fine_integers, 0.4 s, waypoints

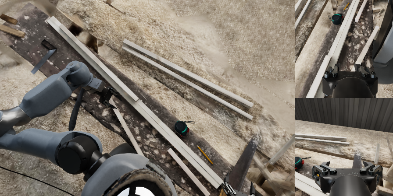R 311 -328 185, 80 23 -55, 29 -96 2, 103. L 226 323 106, 10 -53 -84, -98 -19 0, 46. Camera 123 46 1211, 20 16 -97, 63 -77 0
31098,-32770,18464,-26376,-4027,-14266,10320,22626,32321,10614,20973,-17242,6123,4628

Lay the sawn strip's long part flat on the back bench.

31098,-32770,18464,-26376,-4027,-14266,10320,18470,26485,7771,16986,-22444,3246,4521
